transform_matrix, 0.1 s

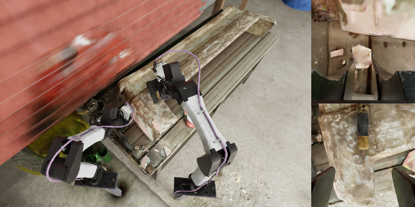R 357 -43 306, 59 40 -70, 57 -82 0, 86. L 308 142 54, 60 -45 -66, -63 -78 -3, 26. Camera -126 -36 965, 54 2 -84, 7 -100 3
right matrix: 0.577 0.568 0.586 0.357 0.403 -0.823 0.401 -0.043 0.710 0.005 -0.704 0.306; gripper: 0.086
left matrix: 0.501 -0.627 0.596 0.308 -0.436 -0.778 -0.452 0.142 0.748 -0.033 -0.663 0.054; gripper: 0.026

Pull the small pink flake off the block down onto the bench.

right matrix: 0.577 0.569 0.587 0.357 0.402 -0.823 0.402 -0.043 0.711 0.004 -0.703 0.306; gripper: 0.087
left matrix: 0.561 -0.628 0.539 0.289 -0.449 -0.778 -0.440 0.146 0.696 0.005 -0.718 0.035; gripper: 0.000
